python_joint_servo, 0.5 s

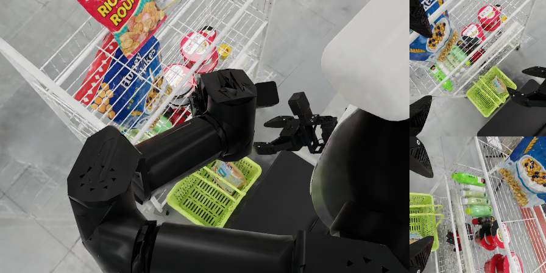R joints 22 -18 35 -76 -39 -13 -7, 252 -103 -213, 73 25 -64, 2 -93 -35, 90. L joints -89 26 -118 -131 3 62 -43, 350 16 45, 23 -10 -97, -67 70 -24, 90. Camera 137 309 988, 18 -26 -95, -81 -58 0
right.servo_j([0.386, -0.307, 0.605, -1.332, -0.675, -0.230, -0.117])
right.gripper.move(0.090)
left.servo_j([-1.550, 0.449, -2.059, -2.292, 0.059, 1.076, -0.751])
left.gripper.move(0.090)

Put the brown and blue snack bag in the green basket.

right.servo_j([0.379, -0.311, 0.621, -1.335, -0.680, -0.235, -0.123])
